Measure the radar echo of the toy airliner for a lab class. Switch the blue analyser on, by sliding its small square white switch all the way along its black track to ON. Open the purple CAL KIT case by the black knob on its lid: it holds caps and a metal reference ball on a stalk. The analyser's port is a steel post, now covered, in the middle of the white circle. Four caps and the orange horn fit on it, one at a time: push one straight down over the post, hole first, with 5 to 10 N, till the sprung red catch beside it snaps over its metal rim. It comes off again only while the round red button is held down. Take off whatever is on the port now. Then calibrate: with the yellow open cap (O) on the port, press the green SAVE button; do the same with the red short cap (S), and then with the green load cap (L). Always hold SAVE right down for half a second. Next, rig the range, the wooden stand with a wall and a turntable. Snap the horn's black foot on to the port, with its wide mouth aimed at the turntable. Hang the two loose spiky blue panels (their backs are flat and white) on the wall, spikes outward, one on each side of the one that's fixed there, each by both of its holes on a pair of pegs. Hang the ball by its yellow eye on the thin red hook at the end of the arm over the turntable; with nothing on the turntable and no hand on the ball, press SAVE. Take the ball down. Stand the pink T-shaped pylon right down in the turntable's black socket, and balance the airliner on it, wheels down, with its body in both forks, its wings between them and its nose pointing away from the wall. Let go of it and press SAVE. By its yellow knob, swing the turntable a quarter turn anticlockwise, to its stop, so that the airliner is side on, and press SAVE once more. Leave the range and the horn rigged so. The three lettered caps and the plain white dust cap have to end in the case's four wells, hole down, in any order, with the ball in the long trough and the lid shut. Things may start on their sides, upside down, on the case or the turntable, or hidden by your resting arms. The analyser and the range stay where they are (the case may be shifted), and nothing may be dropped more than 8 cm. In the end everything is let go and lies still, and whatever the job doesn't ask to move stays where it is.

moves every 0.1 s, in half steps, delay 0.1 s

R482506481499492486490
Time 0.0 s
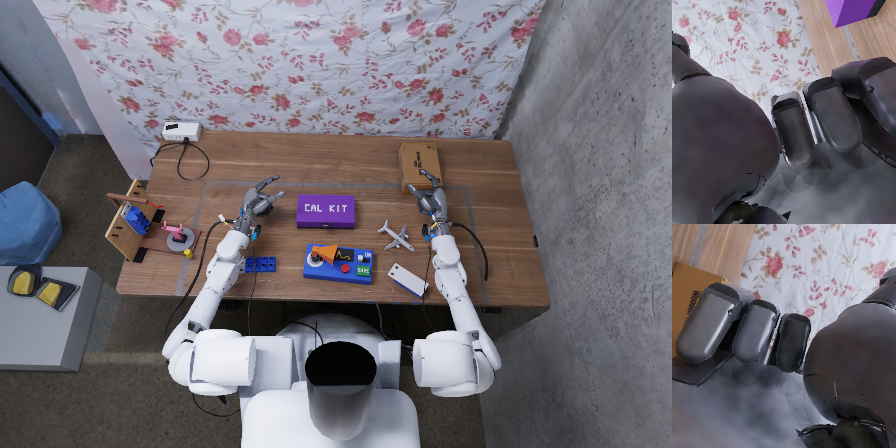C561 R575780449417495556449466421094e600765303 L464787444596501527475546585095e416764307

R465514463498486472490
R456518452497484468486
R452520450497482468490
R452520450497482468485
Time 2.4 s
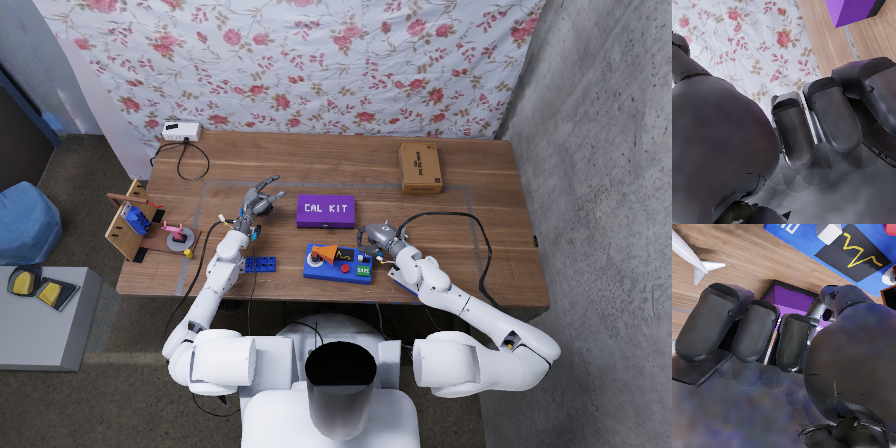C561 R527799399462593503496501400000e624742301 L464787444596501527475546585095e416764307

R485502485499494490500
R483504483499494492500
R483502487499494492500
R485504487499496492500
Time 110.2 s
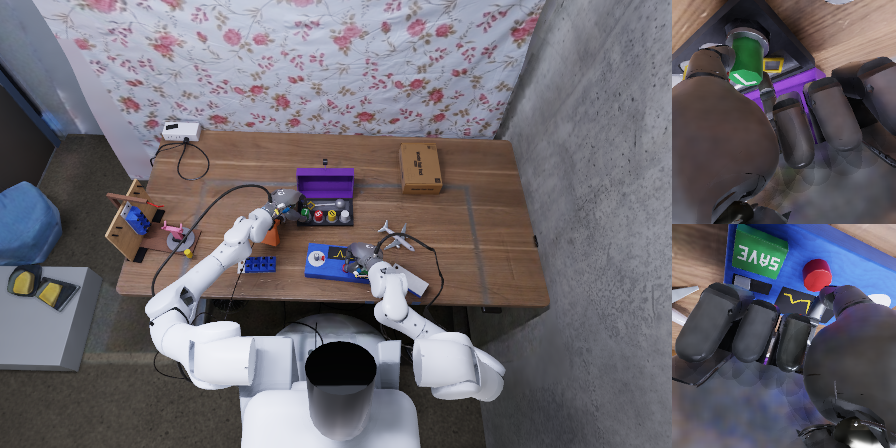C561 R518806385470595492473484405000e600767293 L482815437526597502498498600027e407749325

hold
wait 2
L502504500
L500506500
L500508500
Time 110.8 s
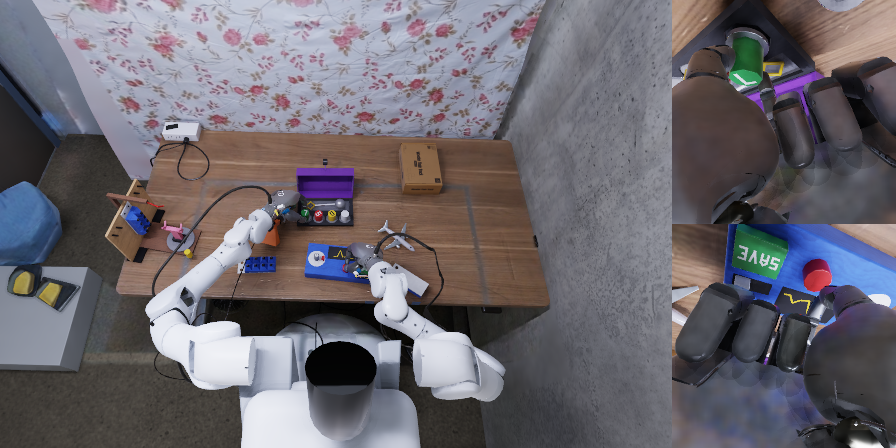C561 R518806385470595492473484405000e600767293 L482816437526597502498498600027e407749325

L500508500
L500508500
L500510500
L500506502
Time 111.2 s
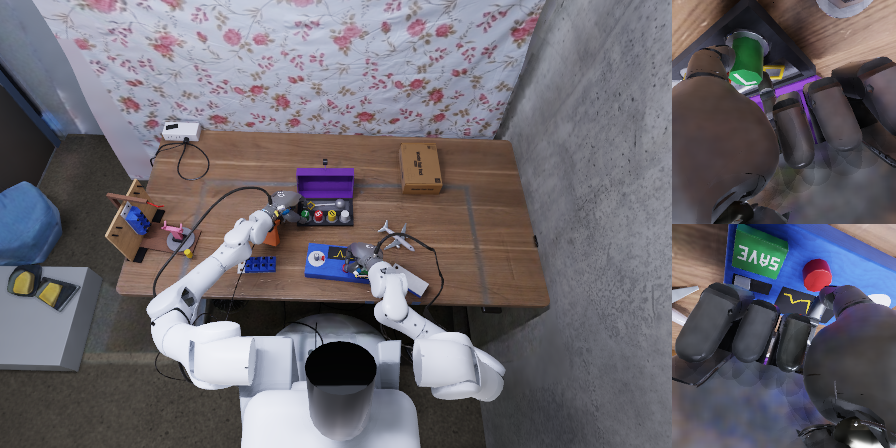C561 R518806385470595492473484405000e600767293 L482818437526596502497499600027e408749325

hold
hold
hold
L498500500500500498509
hold
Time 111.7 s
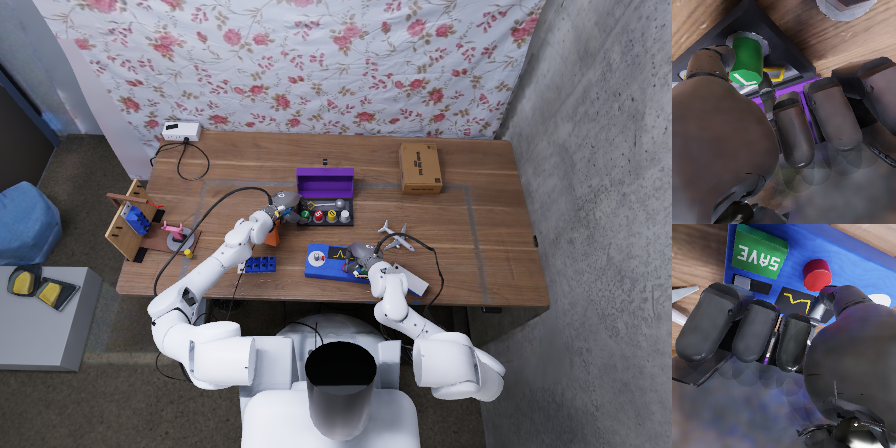C561 R518806385470595492473484405000e600767293 L482818437526596502498499600027e408750325

hold
hold
hold
L500500500500500500522
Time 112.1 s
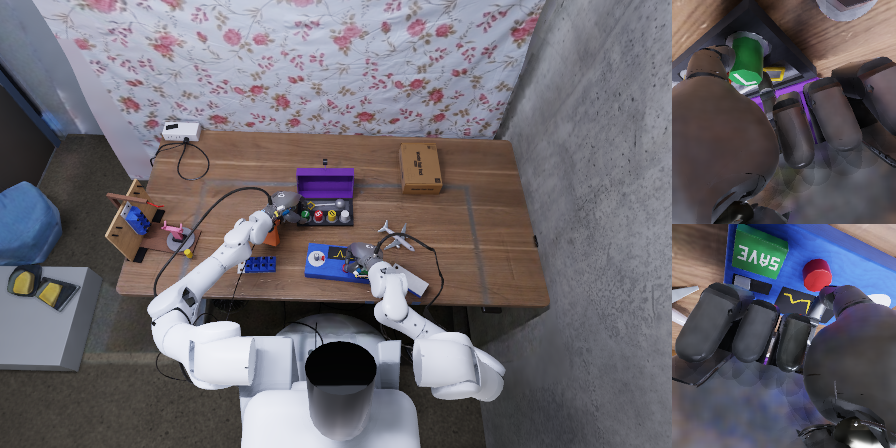C561 R518806385470595492473484405000e600767293 L482818437527596502498499600027e408750325

L500500500500500500522
L500500500500500500511
hold
hold
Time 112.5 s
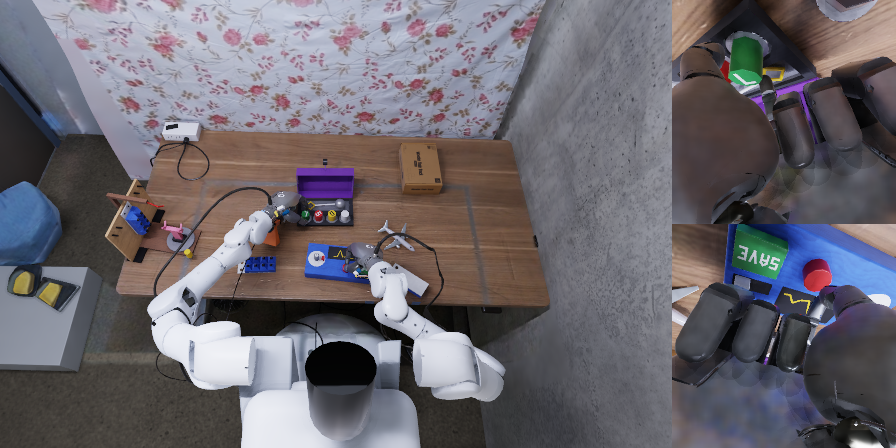C561 R518806385470595492473484405000e600767293 L482818437527596502498499600043e408750325

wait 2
L494480500
L488462499
L484448501
L486448501
L469456487503486494500
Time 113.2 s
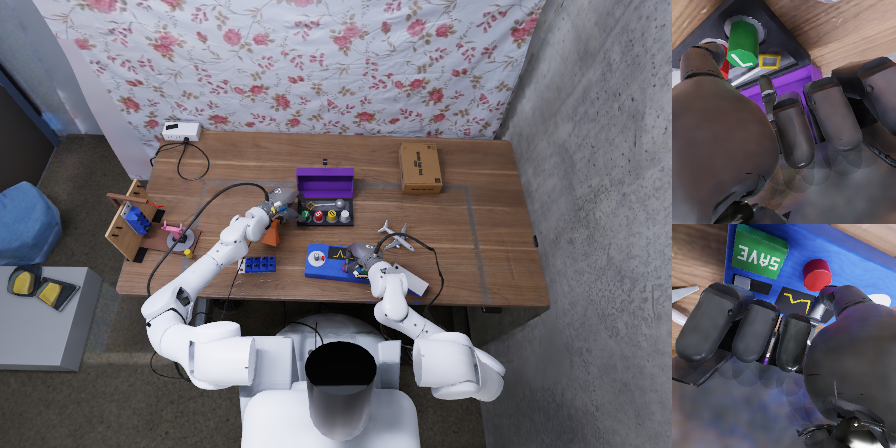C561 R518806385470595492473484405000e600767293 L480811437527596502497499600043e404747323

L450464472505472488500
L459488469501480492500
L465490467499480490500
L457476467503470486500
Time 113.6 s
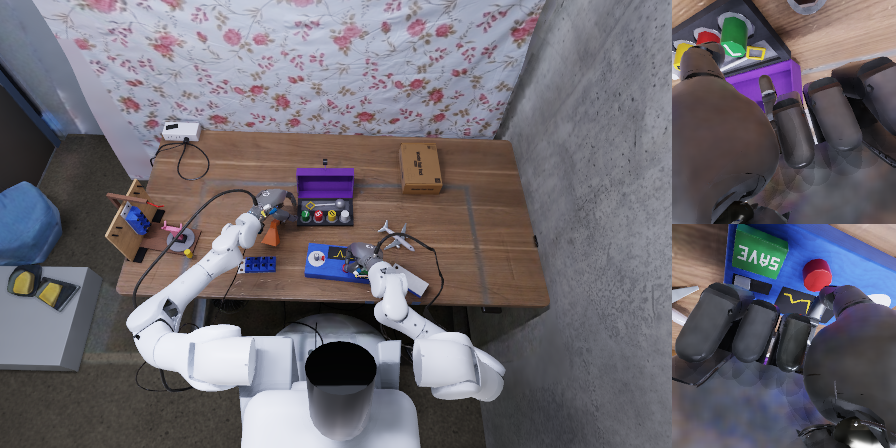C561 R518806385470595492473484405000e600767293 L473805433533594508483498599043e399746315

L447476462505466486500
L456480459505466484500
L463482463505466484500
L467484465505466484500
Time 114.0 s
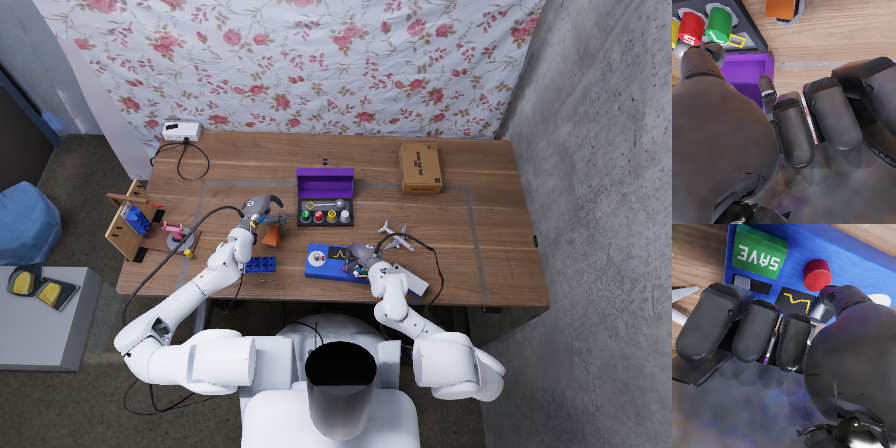C561 R518806385470595492473484405000e600767293 L463800428540590520460497591043e395746303

L473486470505466484496
L480490472504468482500
L484494473504468482500
L484500475506466481500
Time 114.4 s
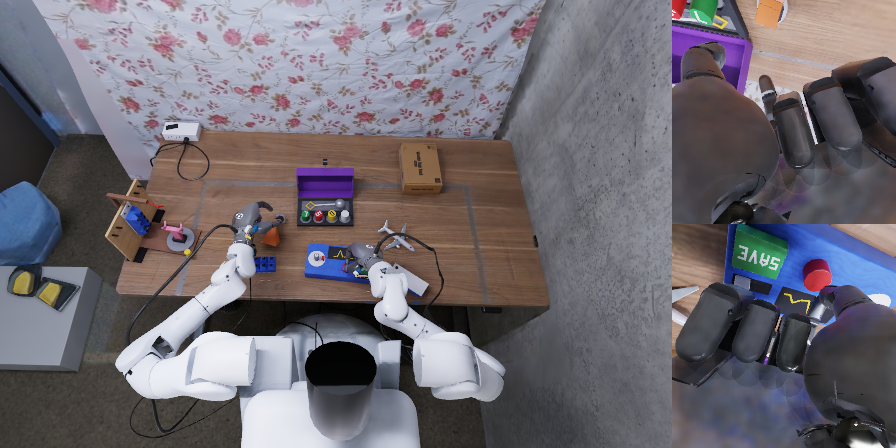C561 R518806385470595492473484405000e600767293 L457797423543584534439499579042e398752293

L488506479506466479500
L492512479504466480500
L491518483504466480500
L495518484504470482500
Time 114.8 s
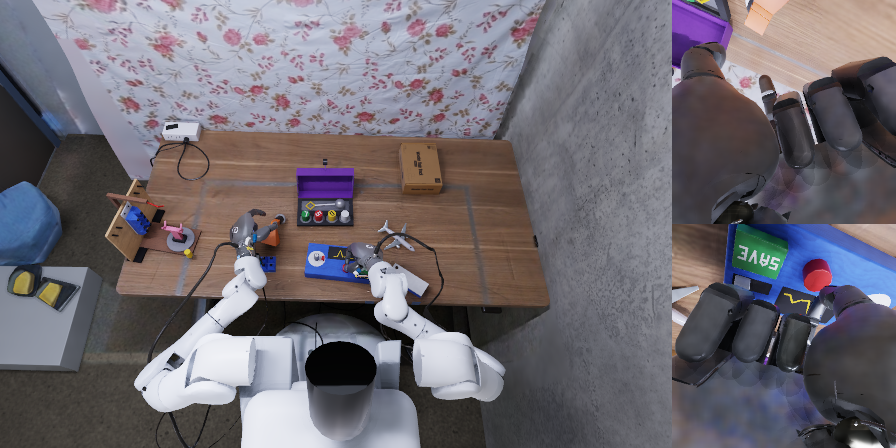C561 R518806385470595492473484405000e600767293 L453797420543577547424503564042e406760286

L495520488501480488500
L495516492501486490500
L494514495501486492500
L496514494501486492500
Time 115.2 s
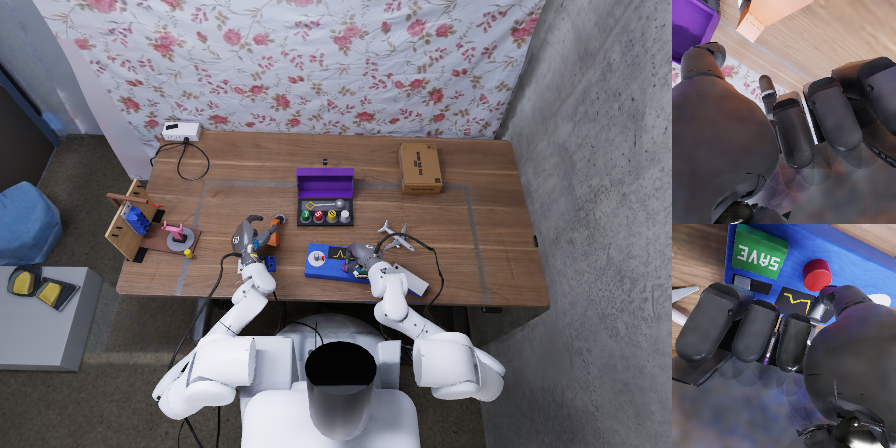C561 R518806385470595492473484405000e600767293 L452800417542571556414510551042e416767281

L496514494501488492500
L495516492501488490500e546520478
L498512494500492494500e543516480
L500508496
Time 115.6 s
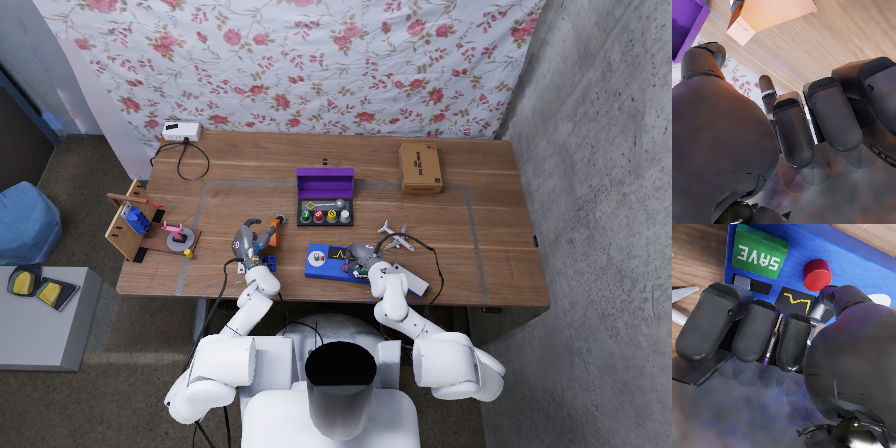C561 R518806385470595492473484405000e600767293 L451803417540569560411514544042e422769278

hold
hold
hold
hold
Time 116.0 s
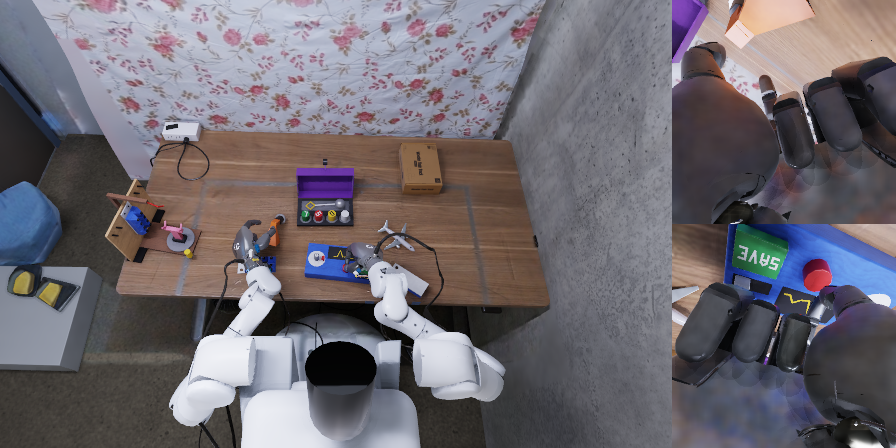C561 R518806385470595492473484405000e600767293 L451803416540569561411515543041e425771278

L510520521500496500500
L515536537500492500500
L524538542502494498500
L519522531
L512512519e535510509
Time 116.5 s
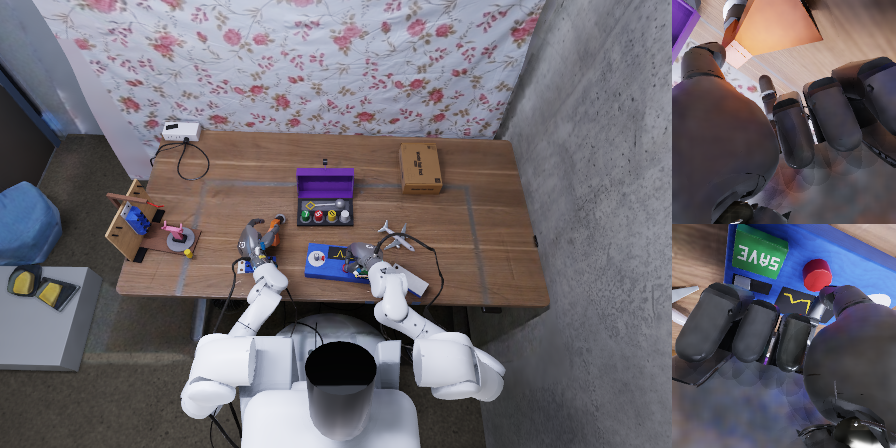C561 R518806385470595492473484405000e600767293 L453810422538568562409515539041e430773283

L507506513e534510501
L504506506500498498478
L500504502500498500478
L500498502500498500492
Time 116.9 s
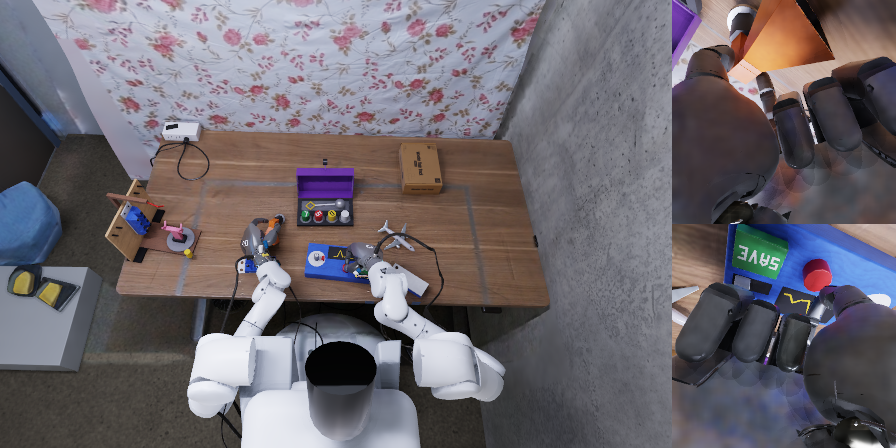C561 R518806385470595492473484405000e600767293 L454811424538568562409515539028e435774284

hold
hold
hold
hold
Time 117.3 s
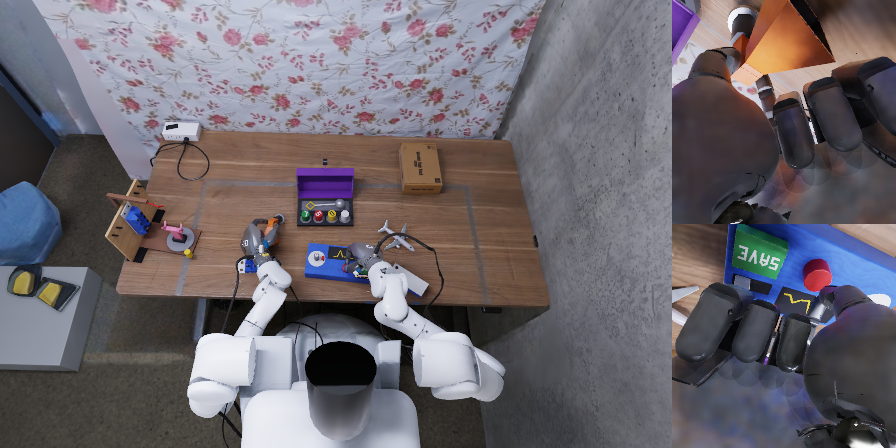C561 R518806385470595492473484405000e600767293 L454811424537568563409515538018e435774284

L500498500500500500482
L500498500500500500482
L502498500500500500486
L502498500500500500486
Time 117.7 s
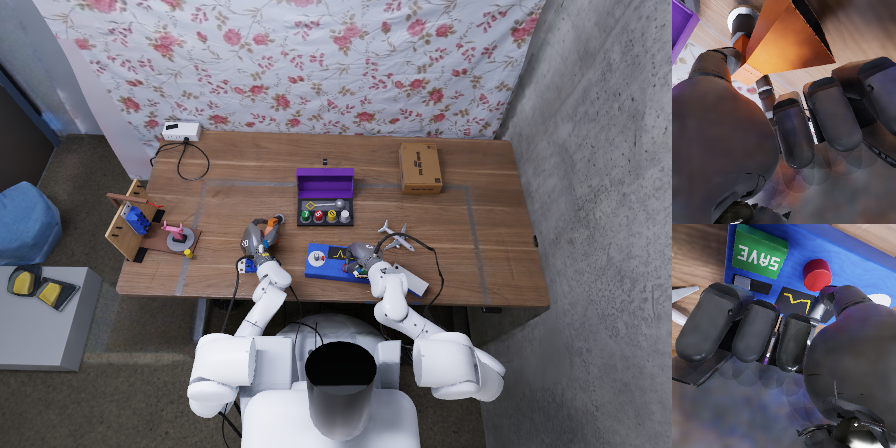C561 R518806385470595492473484405000e600767293 L454811424537569563409515538017e435774284

L500498500502500500486
L500468500
L500442500
L498452502
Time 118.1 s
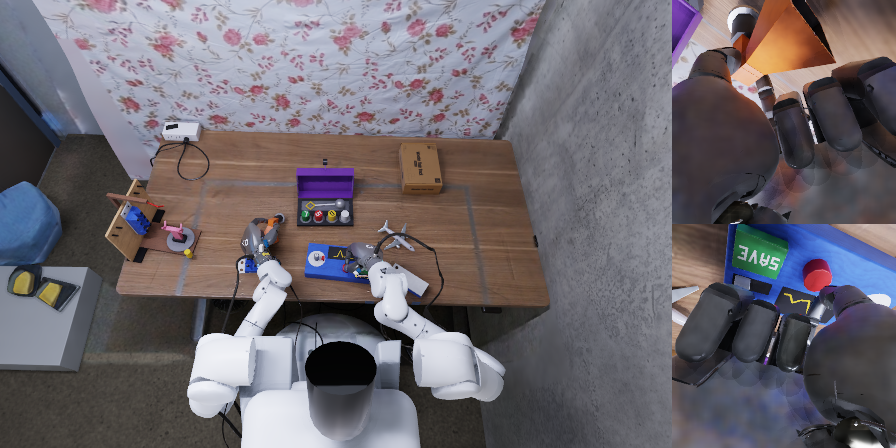C561 R518806385470595492473484405000e600767293 L454808424537568563409515538017e435774284

L496478502
hold
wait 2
L511494489495514508490
L524486478491528517490
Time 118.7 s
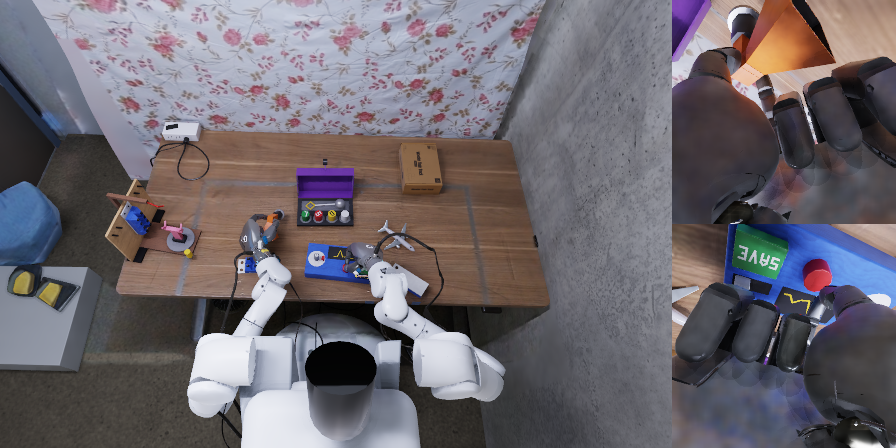C561 R518806385470595492473484405000e600767293 L455804424538569562409514540017e433774284

L532478473494536519490
L536480473494536519490
L534482471492536521490
L536480473492536521490
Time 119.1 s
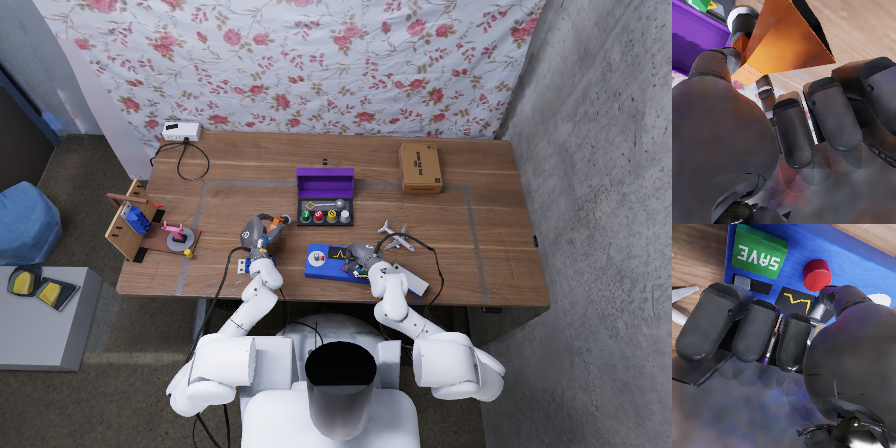C561 R518806385470595492473484405000e600767293 L461801419542577548420507559017e420769284

L534476475494536521490
L534478475494536519490
L532480475494534519490
L532478477494534521490
